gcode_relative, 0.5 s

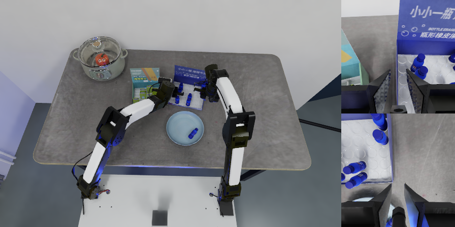R 453 -237 94, 14 -1 -99, -25 -97 -3, 20. L 540 -42 76, 80 -22 -56, -21 -97 8, 27. Camera -106 -33 981, 47 -1 -88, 2 -100 2

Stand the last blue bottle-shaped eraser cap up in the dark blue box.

T1 G91 G1 X-106.9 Y48.0 Z-17.7 A7.2 B23.8 C-16.1 S34.5
T2 G91 G1 X3.5 Y-2.9 Z-2.6 A-0.1 B0.3 C0.2 S26.0
